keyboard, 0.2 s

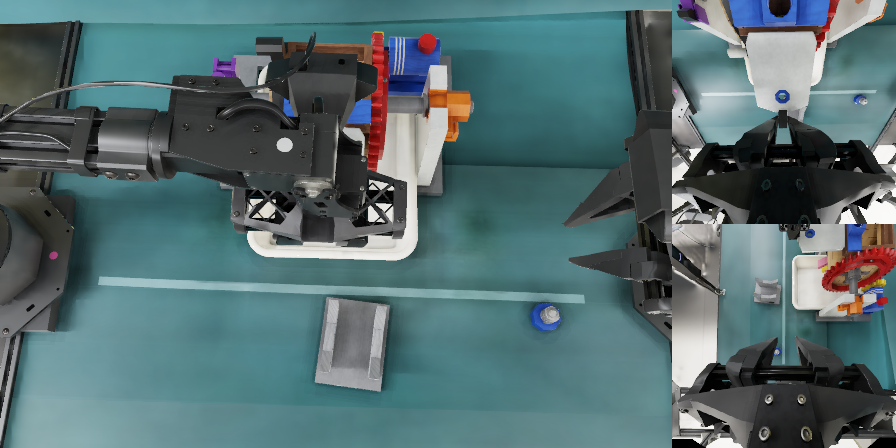R 223 531 152, -57 82 3, 3 -1 100, 30. L -22 569 176, -1 100 8, 100 1 -4, 14. Camera 785, -1 95 30, 100 1 0

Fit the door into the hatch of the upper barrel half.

L> r1 w4 x14
